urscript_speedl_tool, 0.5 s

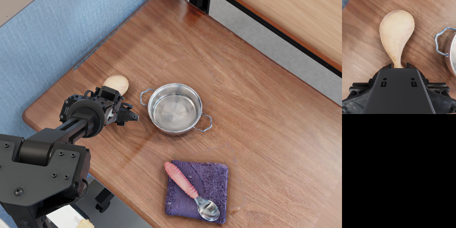R -107 833 369, 0 94 33, 99 4 -10, 20. Camera 855, 0 91 41, 100 0 0

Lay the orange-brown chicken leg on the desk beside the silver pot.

speedl(in_tool([-0.001, 0.000, 0.000, 0.00, 0.00, 0.00]), a=5)
rq_move(69)
